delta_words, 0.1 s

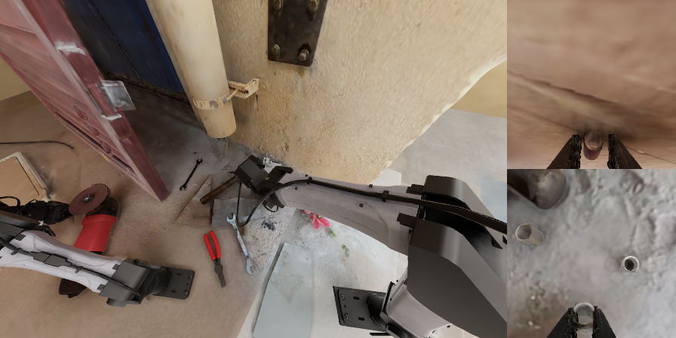R 30 497 269, 9 84 54, 97 5 -23, 12. L -760 538 208, 14 89 43, -97 3 26, 19. Camera 849, -4 81 58, 100 5 0

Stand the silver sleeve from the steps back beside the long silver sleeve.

R left 11 up 44 away 48 tipaway 23 cw 4 tipleft 1 close 4 L right 4 down 18 near 5 tipnear 2 tipright 1 open 1
